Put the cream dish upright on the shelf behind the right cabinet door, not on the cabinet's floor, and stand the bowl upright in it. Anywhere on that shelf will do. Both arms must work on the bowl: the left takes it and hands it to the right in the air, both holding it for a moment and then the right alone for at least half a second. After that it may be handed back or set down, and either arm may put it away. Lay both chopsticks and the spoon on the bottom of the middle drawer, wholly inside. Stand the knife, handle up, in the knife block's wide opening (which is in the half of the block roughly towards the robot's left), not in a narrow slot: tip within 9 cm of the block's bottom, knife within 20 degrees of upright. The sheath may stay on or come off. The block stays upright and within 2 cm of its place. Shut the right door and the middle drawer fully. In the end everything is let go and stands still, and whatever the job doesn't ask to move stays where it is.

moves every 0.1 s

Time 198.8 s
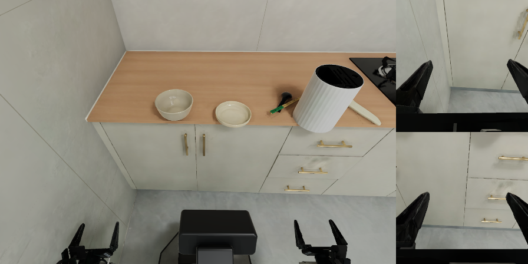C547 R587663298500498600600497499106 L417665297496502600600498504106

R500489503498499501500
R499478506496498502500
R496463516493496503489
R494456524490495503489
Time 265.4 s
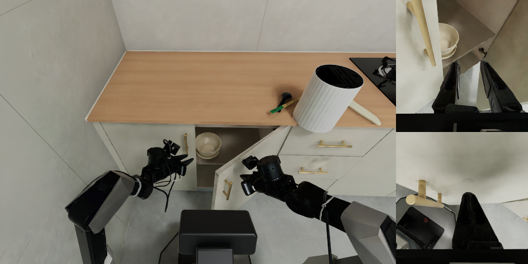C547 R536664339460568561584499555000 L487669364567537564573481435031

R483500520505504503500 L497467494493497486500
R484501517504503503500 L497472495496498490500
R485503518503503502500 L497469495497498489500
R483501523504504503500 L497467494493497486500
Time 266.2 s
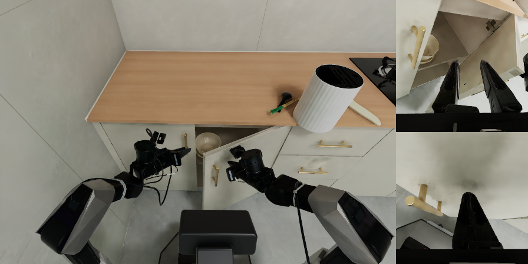C547 R525663354463557573589499546000 L486647360572525564566446447031

R489502519503503502500 L500469493496498489500
R489501523505504503500 L502468491493498486500
R491502518504503502500 L502475493496499490500
R492504518503503501500 L506473490496500490508
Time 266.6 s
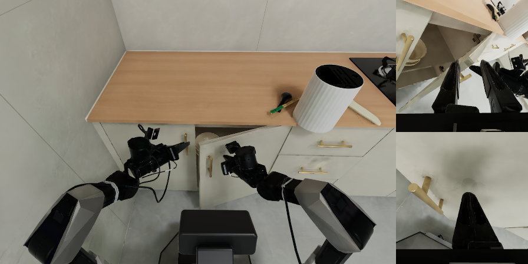C547 R522664362464551578591499542000 L486636357574519565557432454032

R491501523504504502500 L510471488491499487508
R492500518503503502500 L508477490494500490505
R494503518502503502500 L511474488496500490509
R495501521504504502500 L515474486492500487508
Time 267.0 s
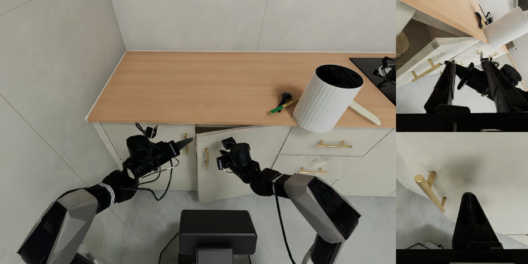C547 R519663368466546582592499539000 L490627353575514564546419464044

R496501518504503502500 L514480487494501491505
R497503517503503501500 L515477486495501490511
R497502521503504501500 L518477485492500488510
R497500518503503502500 L517480486494501491506
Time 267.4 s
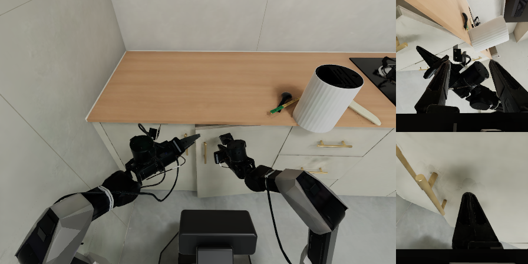C547 R517663375469541586594499535000 L496619348577509563533410472056

R498502517503503501500 L516479486495502491510
R498501516503503501500 L515480487493501489510
R498501517503503501500 L516481487494501490506
R500501511 L510488491497501495500
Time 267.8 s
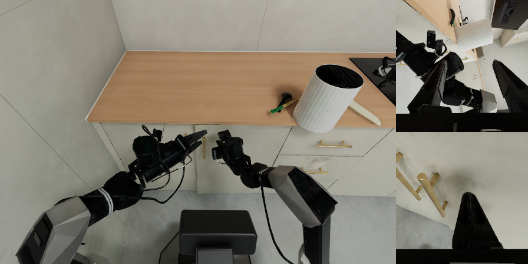C547 R516663381471538588595500532000 L501612343579504562520404480065

R500501509501501500500 L508490493497501496509
R500499508502501501500 L507491494496500495509
R500499509 L508490493497500495505
R501501507501502500500 L507492494498501496500
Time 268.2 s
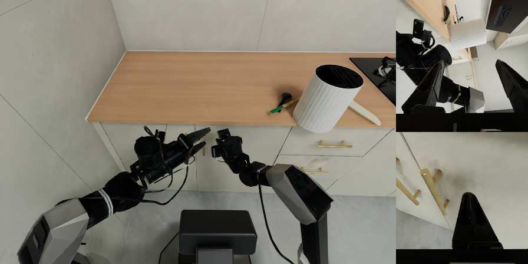C547 R516663383472536589595500531000 L503608341579502562514402485074

R501500506 L506493495498501497500
R500500506501501501500 L506495496498500497500
R500499506 L506495496498500497500
R501500506501501500500 L506495496498501498500
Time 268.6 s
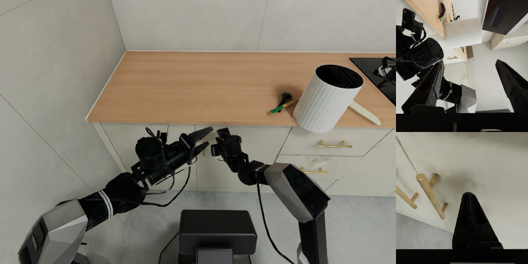C547 R516663385473535590596500529000 L505606339579500561510401487074

R501500505 L504495497498501498500
R501500503 L503498499
R501499502
R501499502
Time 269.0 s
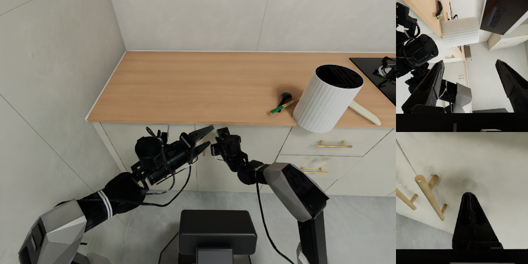C547 R516664386473535590596499529000 L506604339579499561508401488074

R501499501
L501502500
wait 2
R501499504501500501500
R500499507
R500501506501501500500
R499502506
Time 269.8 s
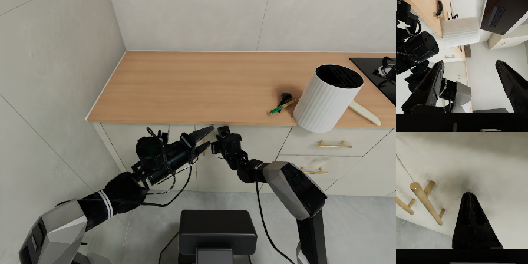C547 R516663388474533591596500528000 L506605339579499561508401488074

R499502506
R499501505501500500500
R500501507
R500501510501501501500
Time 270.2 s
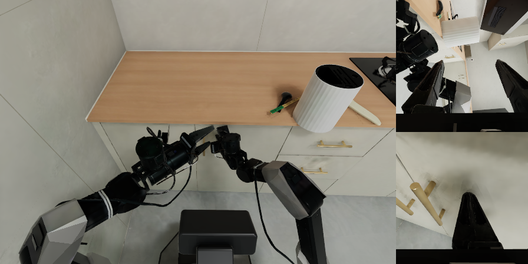C547 R516663388474533591596499528000 L506605339579499561508401488074

R500500500500500500500
R500500500
hold
hold
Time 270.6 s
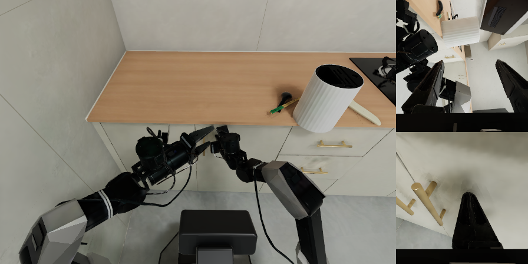C547 R516663388473533591596499529000 L506605339579499561508401488074

hold
R506502490
R513504479
R522507472499501502514
R526505472499503504506
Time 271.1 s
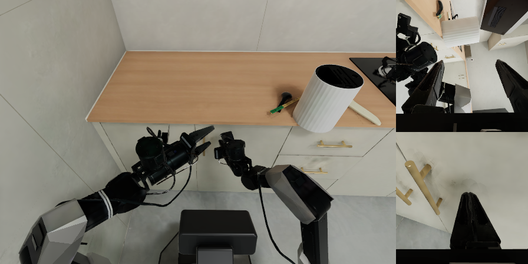C547 R521666382474533591596500527005 L506605339579499561508401488074

R528507473498504505500
R532509481497505507500
R535511489497507509500
R535512494497508510500
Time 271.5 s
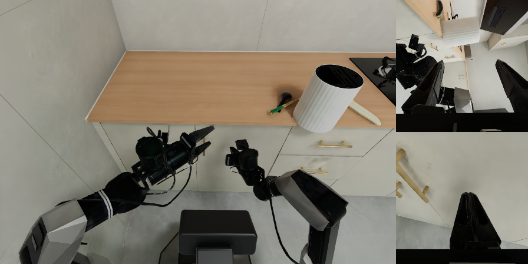C547 R533670376478533592598512519003 L506605339579499561508401488074

R534514494496507510505
R535515495496507511505
R534513496496508510505
R534514496496508509505
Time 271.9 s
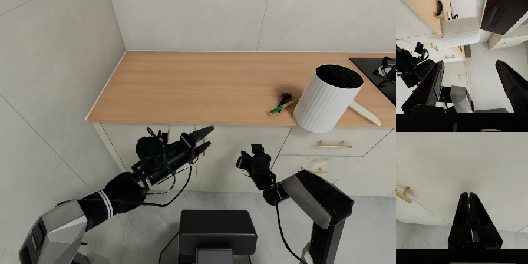C547 R546676375483535592596526508006 L506605339579499561508401488074

R534513495496507510500
R533514496496507510500
R533514496496508510500
R534515496496508510500
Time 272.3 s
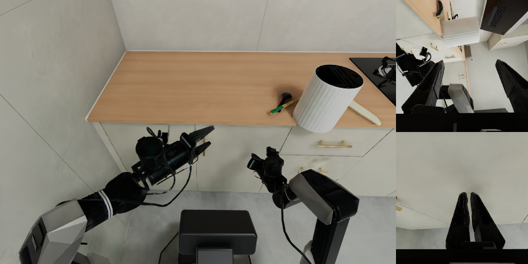C547 R559680374487536592591541497008 L506605339579499561508401488074

R533516496496508509500
R533518496496508510506
R533518496495508511506
R533519496495507510500
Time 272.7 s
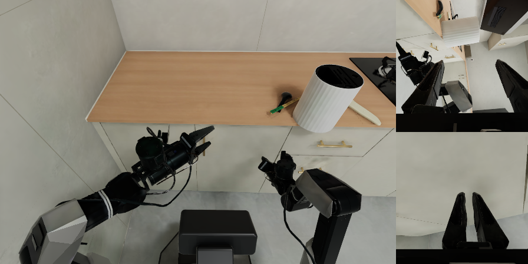C547 R571686373491539592584553485014 L506605339579499561508401488074

R533517496496507510500
R535518496495508510500
R533518496495508509500
R533517496495508510505
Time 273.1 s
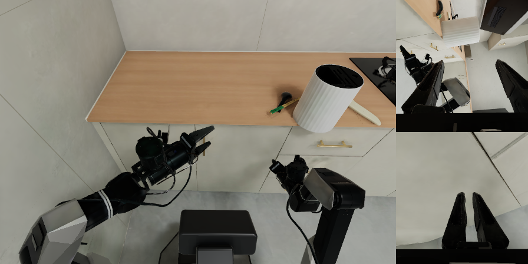C547 R584691372495542591573563475015 L506605339579499561508401488074

R534518495495508511505
R533517496495508510500
R533517496495508510500
R534517496495508511500
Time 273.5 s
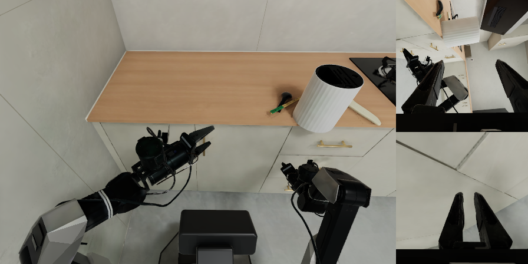C547 R597697370498546589561571464018 L506605339579499561508401488074

R533517496496509511500
R533517497496509510506
R533518497495508511506
R533516497496508511500
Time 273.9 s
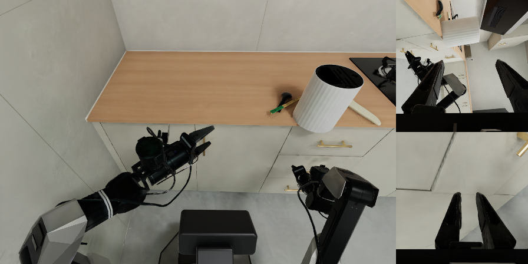C547 R610703369501550587545577455023 L506605339579499561508401488074

R533515497496508511500
R533517497496508511500
R533516498496508510500
R533516497496508511506
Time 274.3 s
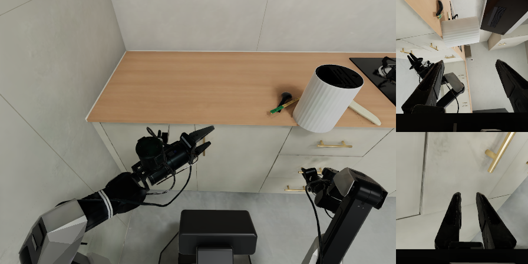C547 R622708368503554584528580447025 L506605339579499561508401488074

R533516497496508512506
R532515497496508510500
R532517499496508510500
R532519501496508511500
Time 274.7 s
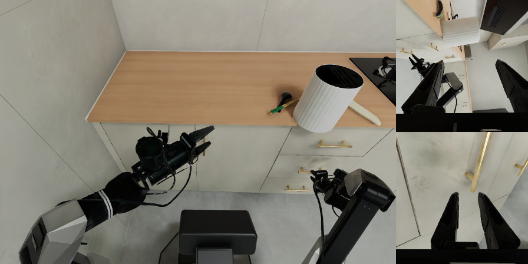C547 R635714367504558581511580442029 L506605339579499561508401488074

R530518502496507510500
R521520508497505507500
R512519514499503505500
R506520514499501504500
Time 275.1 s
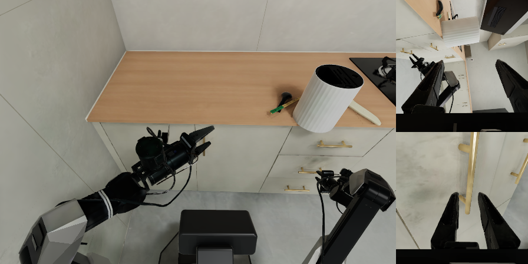C547 R644720371505560580500580440029 L506605339579499561508401488074

R502516510498500503500
R500512509
R498509510
R497508509
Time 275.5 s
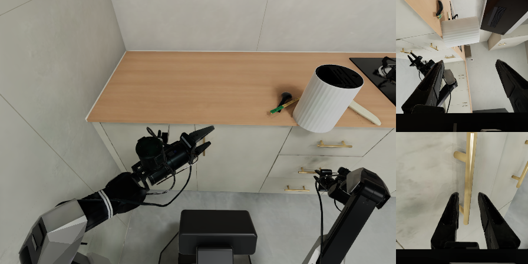C547 R645723374504561579499579439029 L506605339579499561508401488074

R497508507
R497507507
R497507507
R497507507
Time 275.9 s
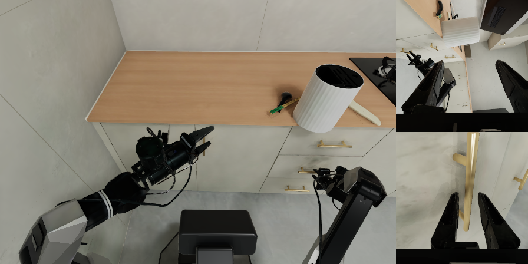C547 R645726377504561579499579439029 L506605339579499561508401488074

R497506505
R497504503499500501471
R497502501499500501471
R497501501500500501484
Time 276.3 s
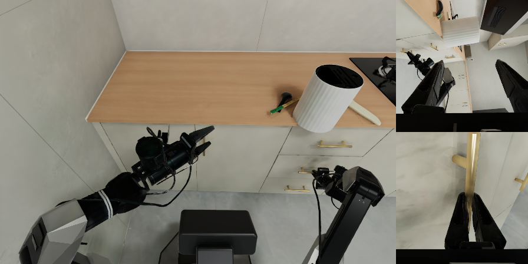C547 R645726378504561579499579439010 L506605339579499561508401488074

R497502500499500501491
R497502500499500501491
R498502500499500501491
R498502500
R498501500
R498501500
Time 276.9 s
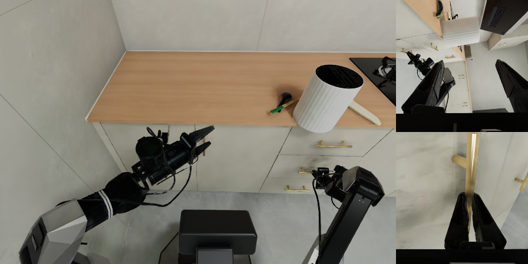C547 R645726378504561579499579439010 L506605339579499561508401488074

R498501499
R498501500
hold
R498501489
R498501476
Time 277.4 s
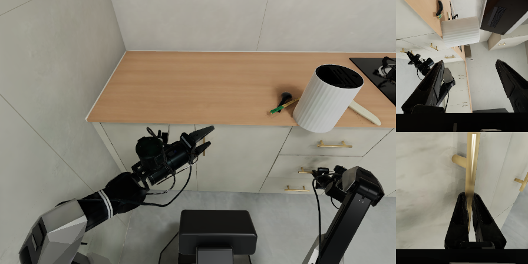C547 R645726377505561579499579439010 L506605339579499561508401488074

R498501464
R496501456
R496501457
R497500457
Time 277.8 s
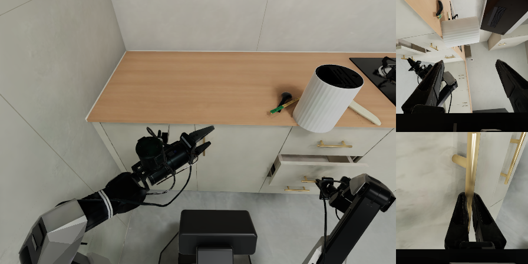C547 R644726363504561579499579439010 L506605339579499561508401488074

R498500457
R497501457
R496501456
R497501456
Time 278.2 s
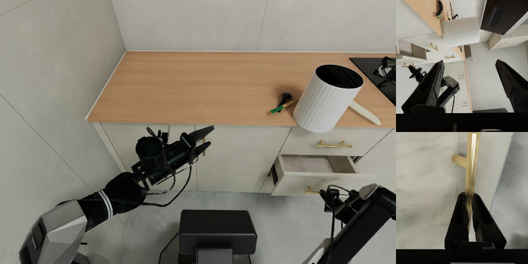C547 R644726349504561579499579439010 L506605339579499561508401488074

R497501456
R497501456
R497501456
R497501457
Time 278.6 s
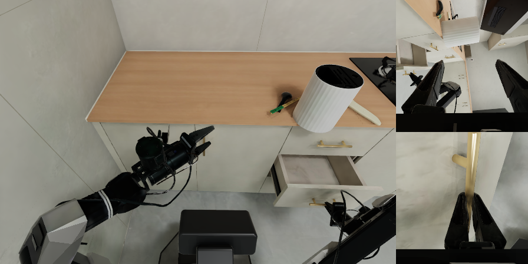C547 R643726334503561579499579439010 L506605339579499561508401488074

R497501457
R497501456
R497501456
R497501457
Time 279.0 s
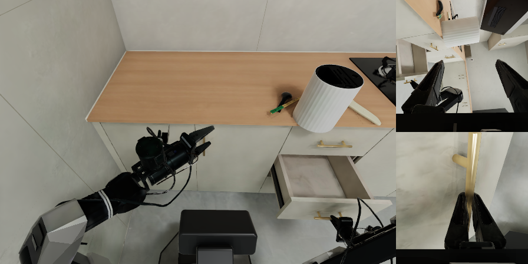C547 R643726319503561579500580439010 L506605339579499561508401488074

R497501459
R497501463
R497501472
R498501477
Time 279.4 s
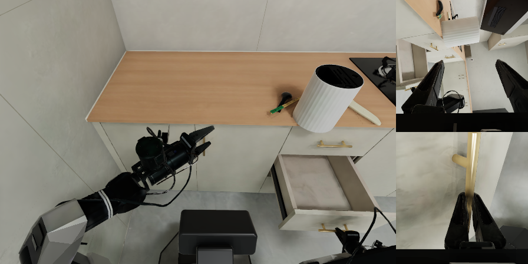C547 R642726307503561579499579439010 L506605339579499561508401488074

R498501480
R497501481
R498501484
R497501486
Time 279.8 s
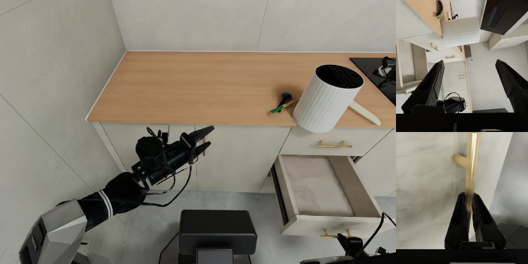C547 R642726302503561579499579439010 L506605339579499561508401488074

R498501488
R498501488
R497502489
R497501488
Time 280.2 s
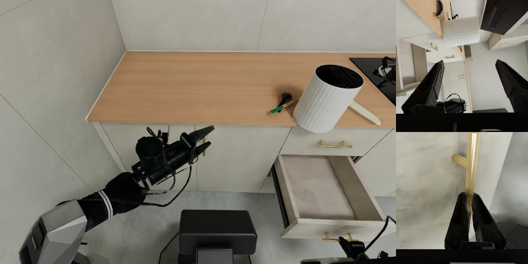C547 R642726299503561579499579439010 L506605339579499561508401488074

R498501491
R498502494
R498502496
R498501497
R498501497
R498501497
R498501497
R498501497
R498502497
R498501497499500500523
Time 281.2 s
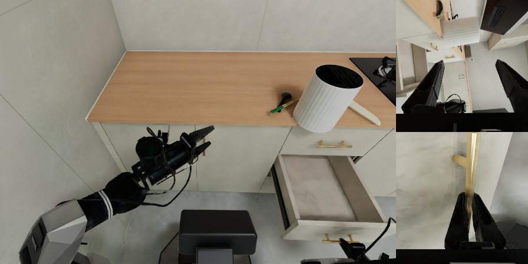C547 R642727298503561579499579439012 L506605339579499561508401488074

R498501497499500500523
R499500498500501500518
R504499499
R503499500
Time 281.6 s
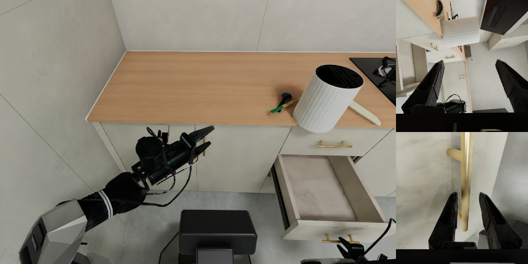C547 R640727297502562579497579438032 L506605339579499561508401488074

R503500500
R502500500
R500492491
R500483482499500499500
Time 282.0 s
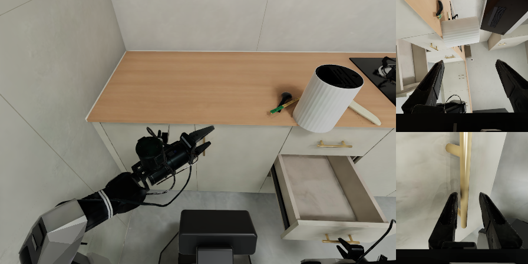C547 R639726295501562579497579438032 L506605339579499561508401488074

R501469483495501494500
R502459488492501488500
R498452497490500483500
R496450502488500482500
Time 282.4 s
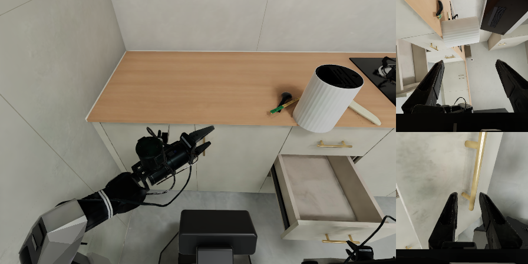C547 R639713291510570571505571430032 L506605339579499561508401488074

R493449507488499480500
R492448509488498479500
R483448515490497479500
R477447522492497478500
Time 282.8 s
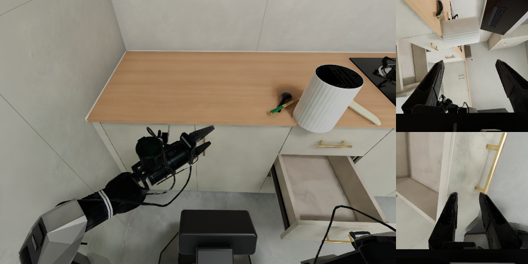C547 R634696294526577558518555419032 L506605339579499561508401488074

R468452529496495479500
R462457533500493480500
R463466531501493484500
R466472528502492487500
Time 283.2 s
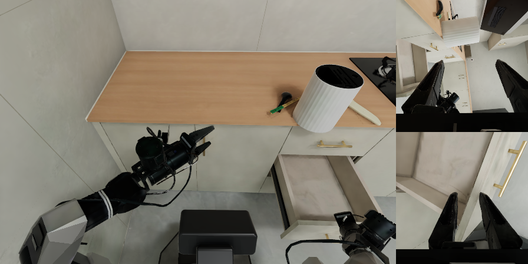C547 R622683305541573555530546417032 L506605339579499561508401488074

R468476527502492489500
R478484518502493493500
R477485518502493495500
R477484518501497493500
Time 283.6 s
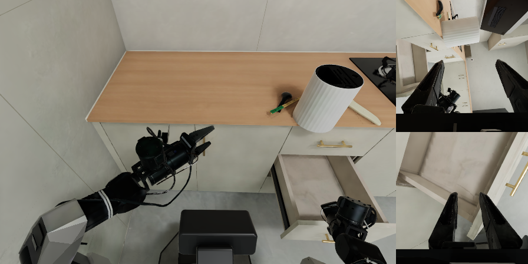C547 R615676311546568557537544418032 L506605339579499561508401488074

R470479526501494492500
R478488518499494495500
R478489518499494495500
R478486518499497493500
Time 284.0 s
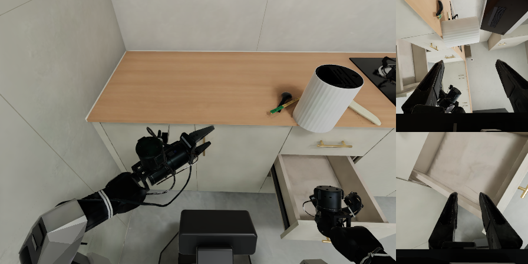C547 R607670318550563559544540420032 L506605339579499561508401488074

R470482524499495492500
R479489517499496495500
R479490517499496495505
R478486518499497493505
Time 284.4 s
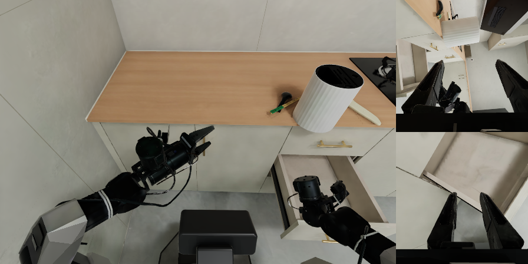C547 R599665324553559561550536421035 L506605339579499561508401488074

R471482525499496492500
R480490517499497495500
R480491517499497495500
R478486518499498493500
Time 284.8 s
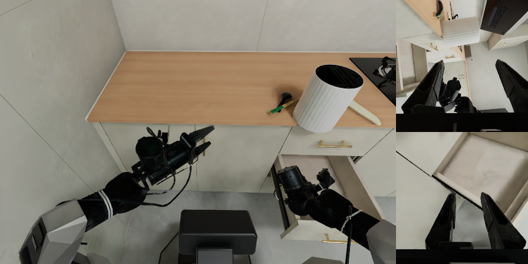C547 R592659331556555562555531423036 L506605339579499561508401488074

R471482524500497492500
R480491517499497494500
R480491516499497494500
R478486518499498493500
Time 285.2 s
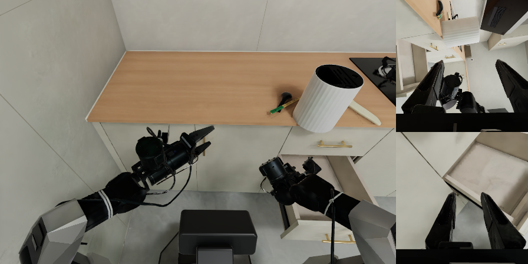C547 R584654338559550563560526424036 L506605339579499561508401488074

R471482524500497493500
R480491516499498495500
R480491516499498494500
R477486518500498492500
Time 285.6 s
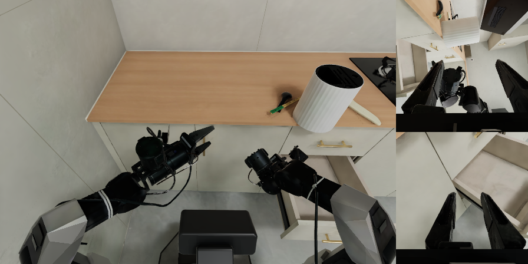C547 R576648344562545565564520425036 L506605339579499561508401488074

R470482524501497492500
R480492516499498495500
R480492516499498495500
R478487518499498492500
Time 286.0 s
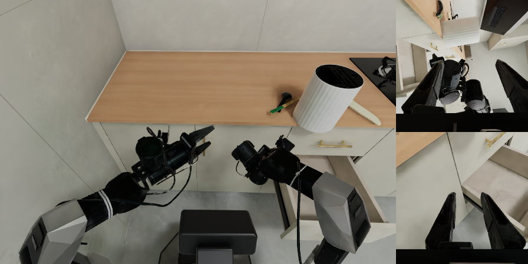C547 R569642351564540566567514427036 L506605339579499561508401488074

R471482524501497492500
R479492517499498495500
R481492518499498495500
R480487522499498493500
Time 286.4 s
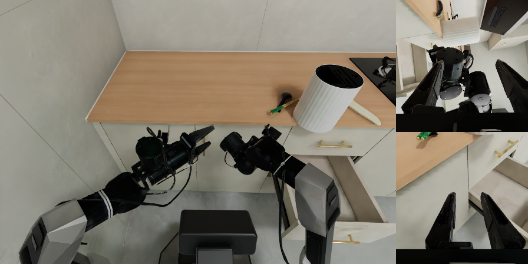C547 R562636358565535568570508429036 L506605339579499561508401488074

R475483527501498492500
R482493519500499495500
R491497523500499496505
R499492530499498495505
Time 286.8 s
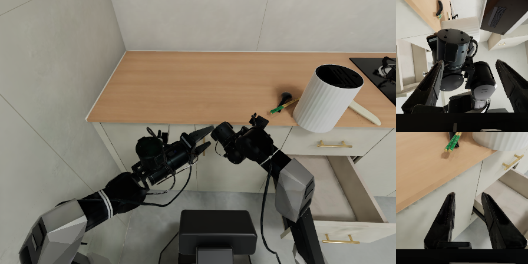C547 R556632367566530569573500431039 L506605339579499561508401488074

R503485534502499496500
R513488532
R519493530
R523496525
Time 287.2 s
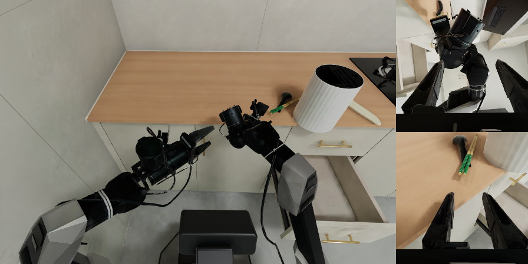C547 R560628380566527570573499432040 L506605339579499561508401488074

R518493517
R515494513
R513496512
R512497510
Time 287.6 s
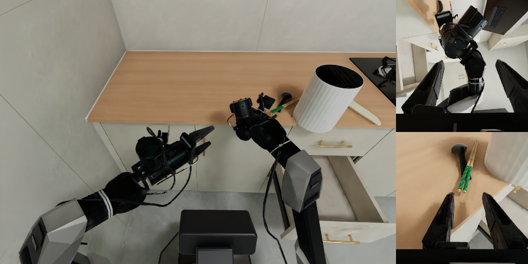C547 R566627385566527570573500432040 L506605339579499561508401488074

R510497508
R507497507
R506498506
R505499506
